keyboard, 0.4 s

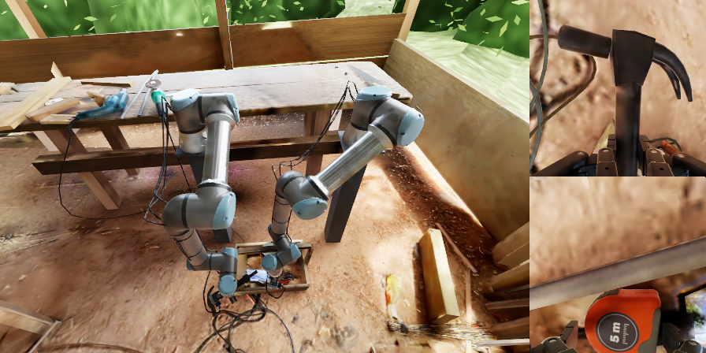R 53 1350 565, 24 95 17, -94 19 30, 88. L -241 1262 463, -16 95 28, -54 -32 77, 25. Camera 1397, -3 69 72, 100 4 0

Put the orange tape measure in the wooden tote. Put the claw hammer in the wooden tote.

R> d40 r59 s5 i2 e11 j4 L> x25
